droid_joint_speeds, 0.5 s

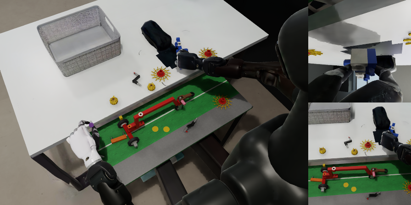R joints -56 -27 66 32 -96 2 4, 627 -153 39, 77 -31 -56, 37 93 -1, 16, tips 1 92 166, -1 129 182, -14 93 121, -32 100 124, -51 106 119. L joints -4 26 17 -10 36 4 -10, 452 363 112, 73 -43 -53, 68 40 61, 16, tips -4 102 162, -4 144 167, 12 111 112, 28 109 113, 48 110 110. Camera -14 345 882, 48 -26 -84, -47 -88 0

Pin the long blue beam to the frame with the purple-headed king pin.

[0.00, -0.02, 0.00, -0.02, 0.01, -0.01, 0.00, 1.00, 0.000, 0.000, 0.000, 0.000, 0.000, 0.000, 0.000, 0.000, 0.000, 0.000, 0.000, 0.000, 0.000, 0.000, 0.000, 0.00, 0.00, 0.00, 0.00, 0.00, 0.00, 0.00, 1.00, 0.000, 0.000, 0.000, 0.000, 0.000, 0.000, 0.000, 0.000, 0.000, 0.000, 0.000, 0.000, 0.000, 0.000, 0.000]
